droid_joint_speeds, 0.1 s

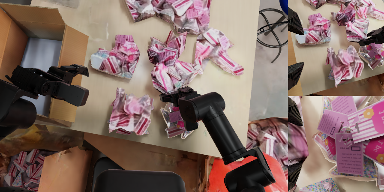R joints -25 -20 38 -78 133 -57 15, 466 -111 79, 36 21 -91, -36 93 7, 77. L joints -14 67 -19 -137 -15 30 -76, 390 217 390, 24 -30 -92, -90 29 -33, 60. Camera 166 -7 1273, 22 2 -98, 8 -100 0

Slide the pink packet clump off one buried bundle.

[-0.30, 0.21, 0.15, 0.63, 0.17, 0.22, -0.25, 0.20, 0.00, 0.00, 0.00, 0.00, 0.00, 0.00, 0.00, 0.37]
